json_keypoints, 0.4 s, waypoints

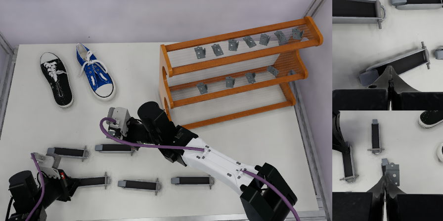R 303 112 164, 19 89 -42, 98 -21 2, 2. L 202 249 34, 68 -46 -57, -23 -87 43, 0. Camera 7 2 1003, 41 -5 -91, -4 -100 4
{"right": {"points": [279.8, 5.8, 214.3, 292.1, 114.5, 163.7, 313.9, 109.9, 164.1]}, "left": {"points": [121.1, 304.6, 102.2, 200.2, 240.4, 38.0, 204.8, 257.9, 29.3]}}

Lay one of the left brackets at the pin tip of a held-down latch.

{"right": {"points": [250.0, 35.7, 132.3, 237.8, 143.4, 79.7, 257.8, 143.8, 79.6]}, "left": {"points": [117.2, 304.2, 97.9, 194.6, 241.4, 30.3, 198.7, 259.0, 21.7]}}
